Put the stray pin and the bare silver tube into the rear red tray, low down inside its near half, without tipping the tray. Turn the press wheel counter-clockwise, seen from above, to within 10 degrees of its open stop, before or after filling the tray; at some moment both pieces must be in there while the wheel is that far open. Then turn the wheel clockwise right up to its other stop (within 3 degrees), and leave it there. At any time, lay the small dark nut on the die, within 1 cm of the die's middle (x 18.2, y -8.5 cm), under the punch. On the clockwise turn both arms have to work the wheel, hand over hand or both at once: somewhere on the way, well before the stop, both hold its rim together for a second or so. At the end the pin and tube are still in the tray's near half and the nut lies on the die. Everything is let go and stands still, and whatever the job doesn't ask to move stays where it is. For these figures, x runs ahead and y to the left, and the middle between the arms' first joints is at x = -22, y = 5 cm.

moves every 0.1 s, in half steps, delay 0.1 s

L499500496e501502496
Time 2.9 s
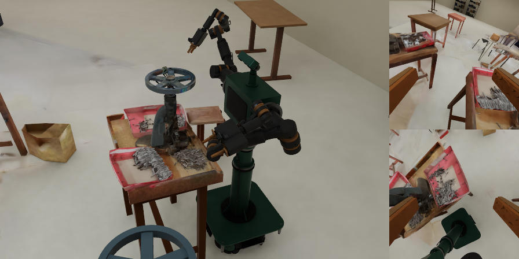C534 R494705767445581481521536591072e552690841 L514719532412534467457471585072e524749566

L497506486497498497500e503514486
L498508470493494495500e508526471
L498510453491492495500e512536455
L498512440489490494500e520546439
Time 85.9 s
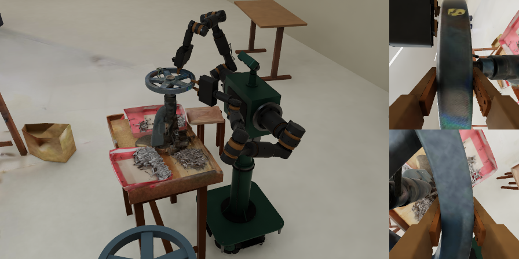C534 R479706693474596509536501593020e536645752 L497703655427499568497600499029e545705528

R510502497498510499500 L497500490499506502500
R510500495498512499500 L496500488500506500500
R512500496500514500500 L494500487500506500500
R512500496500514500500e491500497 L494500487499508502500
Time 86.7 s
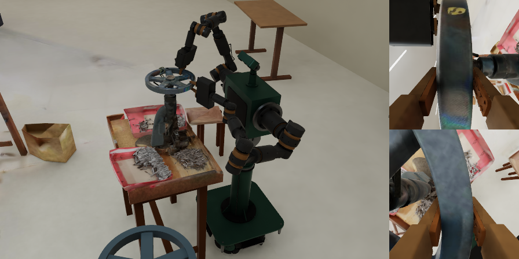C534 R484706691476596513551501586020e536645749 L496703651435499576497600499029e549711519

R511500493498512499500 L493500489500508500500
R511500493500514500500e491502495 L491500488500506500500
R511502493500514500500e487502495 L491500488500506500500
R512502491500512500500 L491500488499506502500
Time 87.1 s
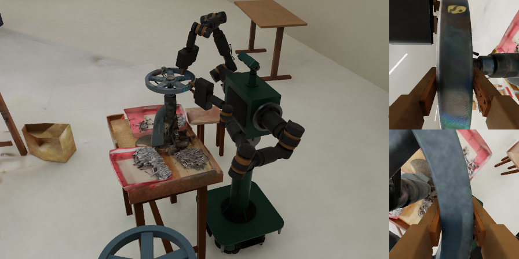C534 R486706690477596515558501581020e536645747 L494703649439499579497600499028e551714515

R512500491500512500500 L491500488499506502500
R512500491500512500500 L491500488498506499500
R509500493500510500526 L491498488498506499500
R509500493500510500526e486502497 L491498490499506502500
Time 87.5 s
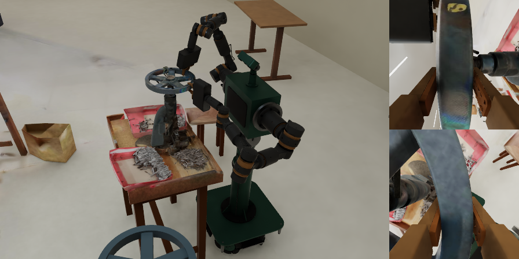C534 R489706688479596517564501576027e536646745 L493703647443500582498600499028e553716513

R507500492497510501518e483502500 L493500491
R508502490498510499507 L493500491499504502500
R506490494500510500500 L492500493
R506478496500506500500 L494500494
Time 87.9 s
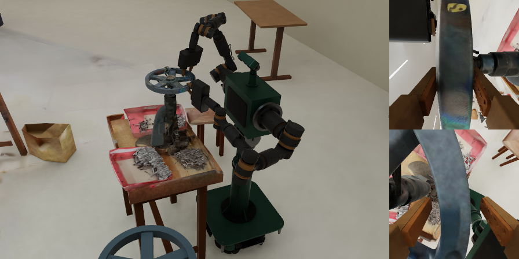C534 R490705687479596517570502572046e536646743 L492703646447499585497600499028e554717511

R504472495500506500500 L496500494499502502500
R502480494 L495500496
R502482494497506501500 L495500496
R503476497497506501500 L495500496498502499500
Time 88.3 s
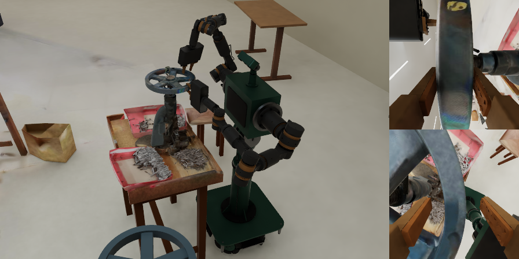C534 R491700686480596518572502569046e536646741 L492703645448499585497600499029e554718511

R503472497500506500500 L495500496
R504472495 L495498496
R504482495 L497500497499502502500
R498486506 L494500494
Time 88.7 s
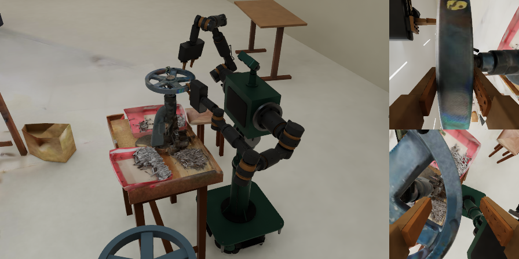C534 R492695685481596518573502568046e536647739 L491703644449500586498600499029e555718510

R495482515 L489500490499504502500
R497486509 L492500493
R497492514 L490500492500504500500
R496492522 L488500492500506500500
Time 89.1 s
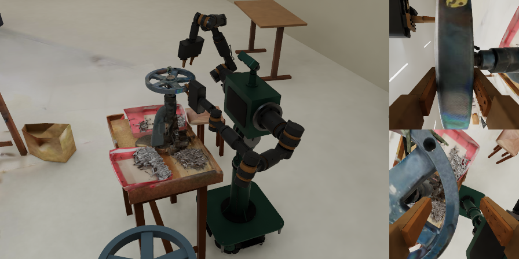C534 R491692688481596519573501568046e536647740 L489703643452500588497600499029e555719510

R495490526 L483498488500506500500
R495492520 L486498491
R497494520 L486500491499504502500
R498496525 L486500491499508502500
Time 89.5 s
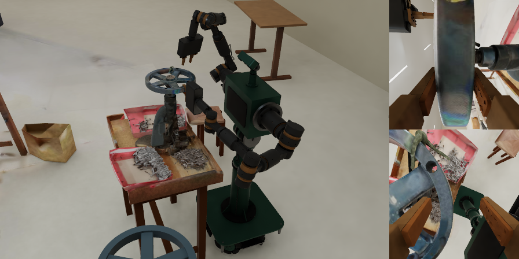C534 R491691692481596518573501568046e536646744 L486703641455500590497600499029e555719509

R496498528 L484498490499506502500
R496498522 L487500493499504502500
R496498522 L487500493500506500500
R495498526 L486498493500506500500
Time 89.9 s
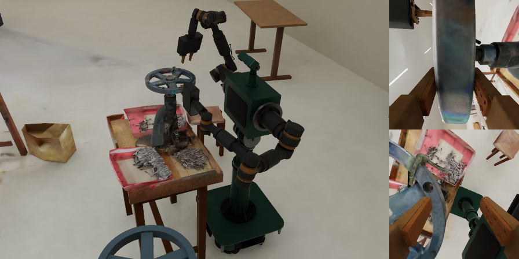C534 R490690698481596519573501568046e536645749 L484703639460500592497600499029e555720510

R496496528 L484498492500506500500
R496496522 L487500495
R496498522 L485500495499504502500
R497498526 L485498495499508502500
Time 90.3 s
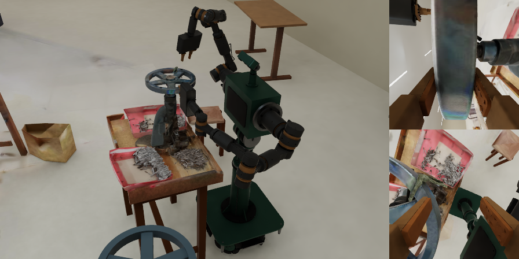C534 R489690703481596519573501568046e536644753 L481703638464500593497600499029e554720511

R496498528 L483498494499508502500
R496498522 L487500495
R496498522 L487500495499504502500
R496498524 L484498496500506500500
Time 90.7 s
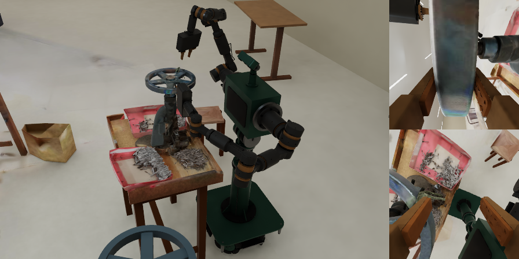C534 R488689708481596519573501568046e537644758 L478703637468500595497600499029e552720512

R496496528 L482498496500506500500
R496498522 L484500496499506502500
R496498522 L486498497499506502500
R497498526 L484498498499506502500
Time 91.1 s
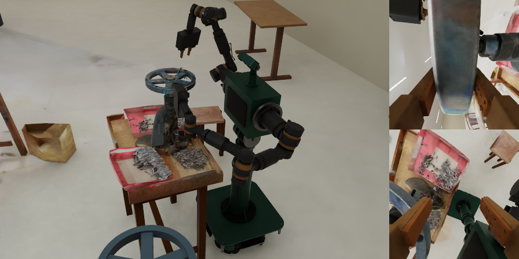C534 R488689713481596519573501568046e537644762 L475703636473500596497600499028e550719515

R497496526 L484500498499506502500
R496498522 L486500497
R497498520 L487498500500504500500
R497498520 L487498500500506500500
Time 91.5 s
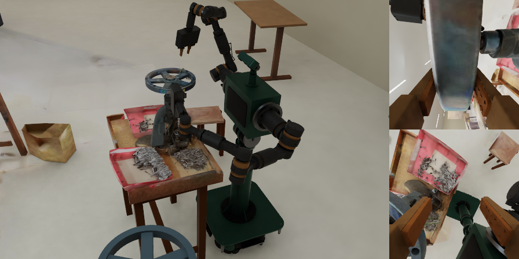C534 R487688718481596518573501568046e537644766 L472703636477501597497600499029e548719517

R496498518 L487500500
R496498516 L489500500499504502500
R499498515 L490498499
R500500513 L492498499499504502500
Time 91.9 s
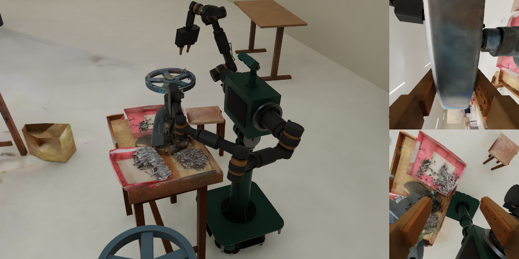C534 R486688722481596518573501568046e538644769 L470703635480501598497600499029e546718520

R500500506 L491500501
L489500502500504500500
L489498500
L489498500500504500500
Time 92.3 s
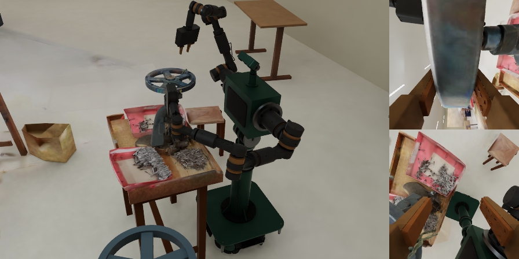C534 R486688723481596518573501568046e538644770 L468703636483501598497600498029e544718522

L491498501
L491500501499502502500
L494500500
L494498500500502500500
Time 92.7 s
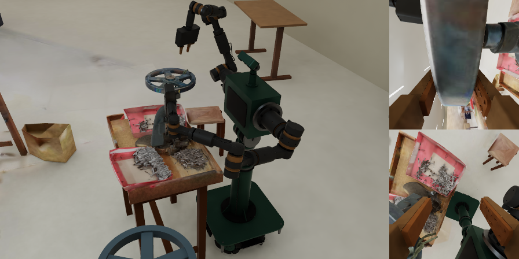C534 R486688723481596518573501568046e538644770 L466703636485501599497600498029e542718525

L495498502
L495498502500502500500
L496498501
L496500501502502501500
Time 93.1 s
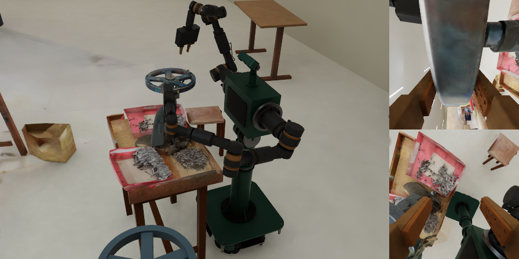C534 R486688723481596518573501568046e538644770 L465703636486502599497600498029e541718526

L496500501501504503500
L496498501
L493498502
L495500502500502500500
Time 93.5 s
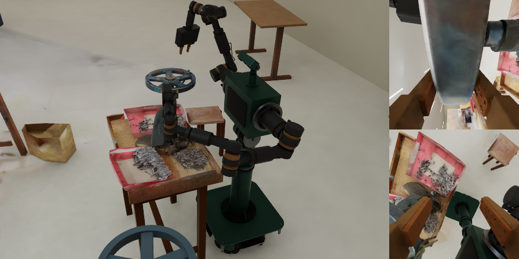C534 R486688723481596518573501568046e538644770 L464703636488501599497600499028e540718528

L496500501
L496498501
L496498501499502502500
hold
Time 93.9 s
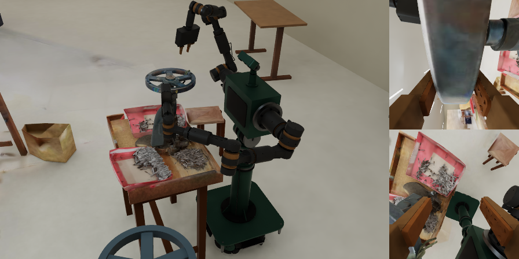C534 R486688723481596518573501568046e538644770 L464703636490501599498600498028e539718529

hold
hold
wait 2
L497500501
L496500501500502500500
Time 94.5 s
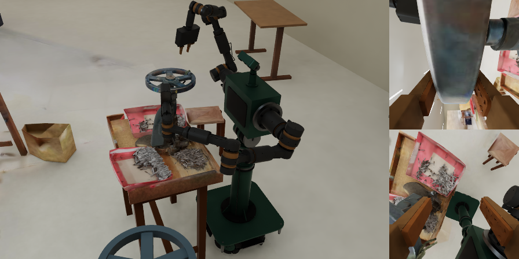C534 R486688723481596518573501568046e538644770 L463703636490501599497600498029e539718530

L495500502
L495500502502502501500
L495500502
L495502502501502498500
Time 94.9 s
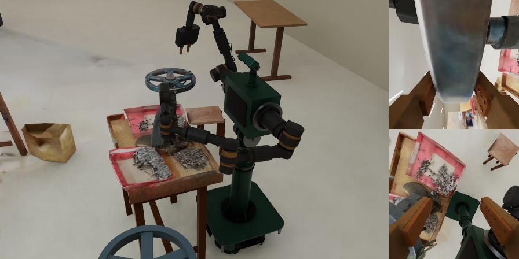C534 R486688723481596518573501568046e538644770 L462703636491501600497600499029e538718532

hold
L497500501
L496500501500502500500
L495500502
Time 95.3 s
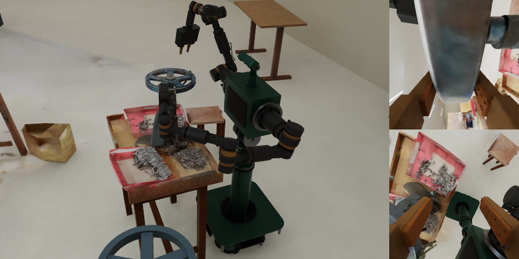C534 R486688723481596518573501568046e538644770 L462703637492501600497600499029e537718533

L495500502
L496500501501502498500
L496500501
L495500502
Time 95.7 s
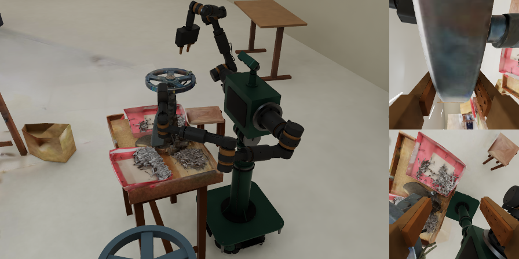C534 R486688723481596518573501568046e538644770 L461703637493501600497600499029e536719535

L495500502500502500500
L495500502
L495500502
L496502501500502500500
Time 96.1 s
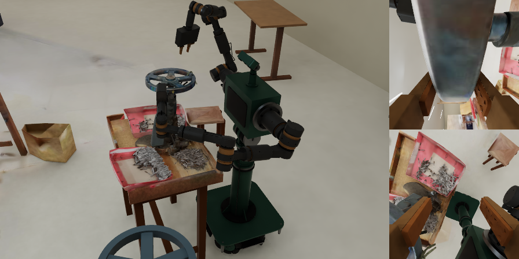C534 R486688723481596518573501568046e538644770 L460702637494501600497600499029e535719537

L496500501
L495500502
L495500502
L500500500
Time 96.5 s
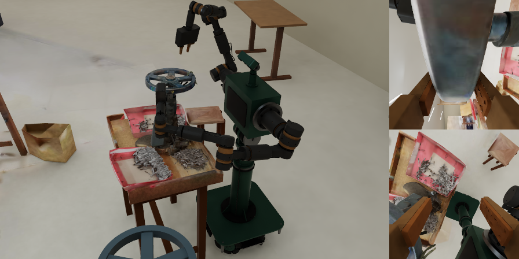C534 R486688723481596518573501568046e538644770 L460702637496501600497600499029e534719538

L500500500
L501500498
hold
hold
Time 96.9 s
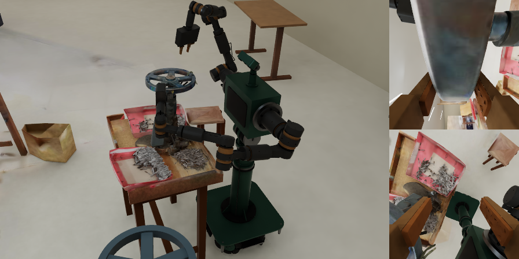C534 R486688723481596518573501568046e538644770 L459702637495501600497600499029e534719538

hold
hold
L500500500500500500527
L500500500500500500527
L500500500501500498519
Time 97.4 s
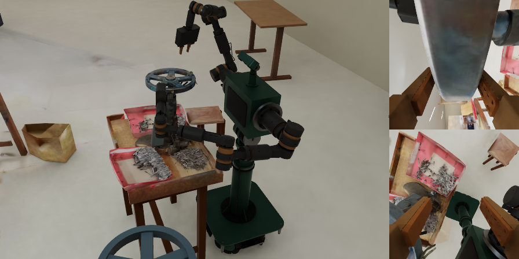C534 R486688723481596518573501568046e538644770 L459702637495500600496600500048e534719538

L500500500500500500507
hold
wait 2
L502500488
L502500475
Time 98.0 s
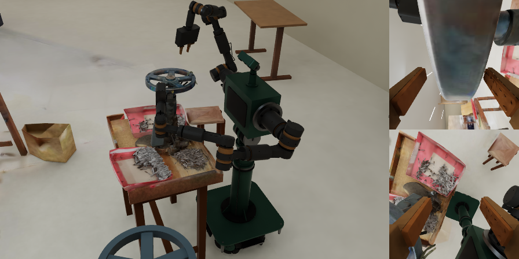C534 R486688723481596518573501568046e538644770 L460702637495500600496600500055e534719538

L501500479
L499500478
L501500475
L500500470
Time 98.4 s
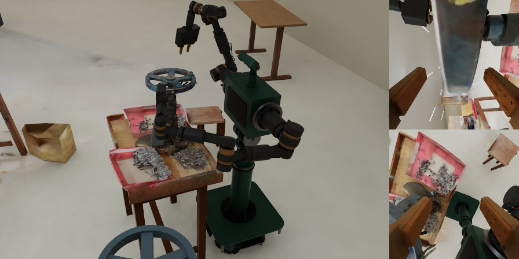C534 R486688723481596518573501568046e538644770 L460702632495500600496600500055e535719536

L501500475
L501484468
L502468460
L500448470
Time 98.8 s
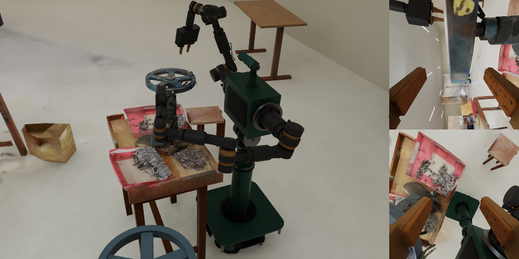C534 R486688723481596518573501568046e538644770 L460699625495500600496600500055e536717534

L500436483
L500460494
L500490500
hold
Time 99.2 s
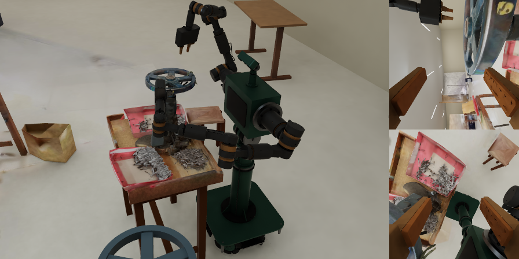C534 R486688723481596518573501568046e538644770 L460690622494500600495600500055e537714535

hold
hold
hold
hold
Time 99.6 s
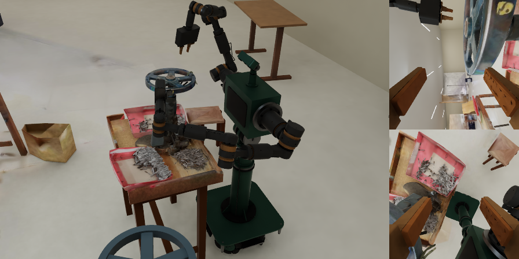C534 R486688723481596518573501568046e538644770 L460690622494500600495600500055e537714535

hold
hold
hold
hold
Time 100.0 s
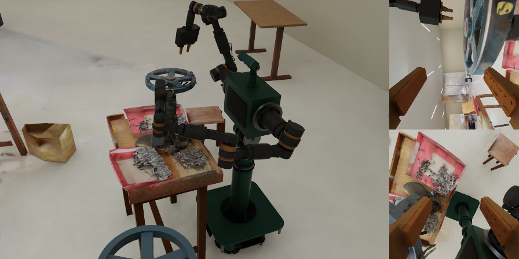C534 R486688723481596518573501568046e538644770 L460690622494500600495600500055e537714535

hold
hold
hold
hold
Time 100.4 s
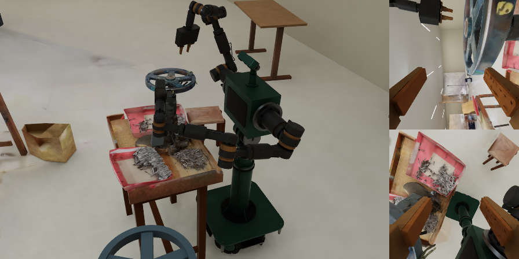C534 R486688723481596518573501568046e538644770 L460690622494500600495600500055e537714535

done
